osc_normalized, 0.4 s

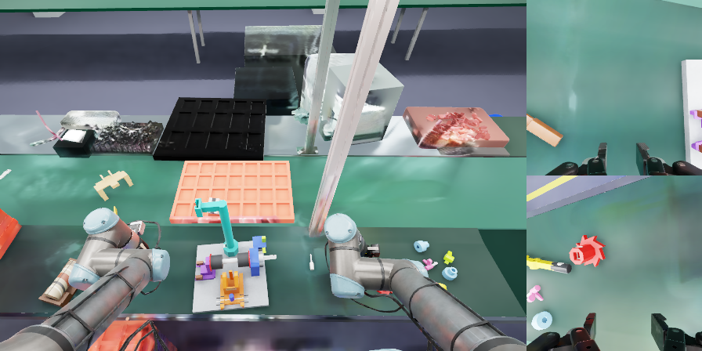R 401 -290 100, 22 -42 -88, 15 90 -40, 61. L 337 399 58, 3 -19 -98, 9 -98 19, 34. Camera -59 10 974, 68 4 -73, 5 -100 0

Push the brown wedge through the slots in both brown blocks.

[0.045, -0.125, -0.016, 0.005, -0.070, -0.133, -0.38, -0.003, 0.034, 0.004, 0.021, 0.031, 0.116, 0.24]
